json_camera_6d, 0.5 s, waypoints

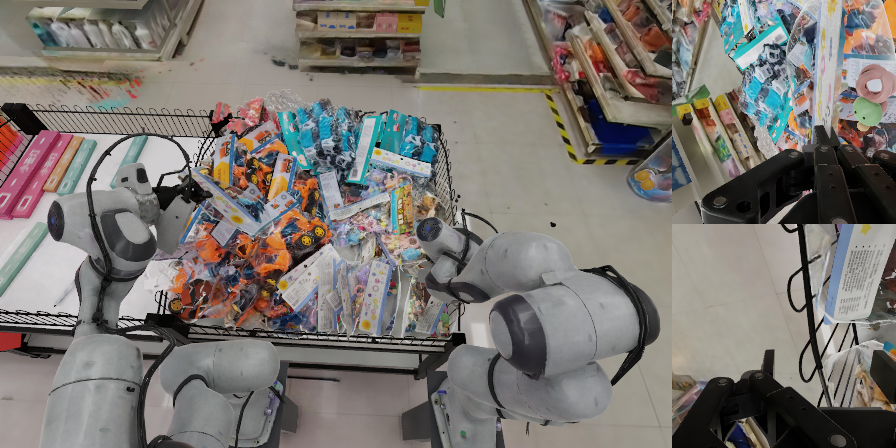R 385 138 1188, 46 37 81, -84 -10 53, 74. L -324 -71 924, 45 -20 87, -48 76 42, 1. Camera 1343, -1 -51 -86
{"right": {"position": [0.385, 0.138, 1.188], "rotation": [-0.273, 0.924, -0.268, -0.845, -0.097, 0.526], "gripper": 0.074}, "left": {"position": [-0.324, -0.071, 0.924], "rotation": [0.751, 0.613, -0.247, -0.484, 0.765, 0.425], "gripper": 0.001}}

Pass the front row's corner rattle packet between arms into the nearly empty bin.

{"right": {"position": [0.371, 0.214, 1.259], "rotation": [-0.295, 0.933, -0.205, -0.741, -0.088, 0.666], "gripper": 0.074}, "left": {"position": [-0.461, -0.101, 0.946], "rotation": [0.924, 0.372, -0.092, -0.323, 0.885, 0.336], "gripper": 0.000}}
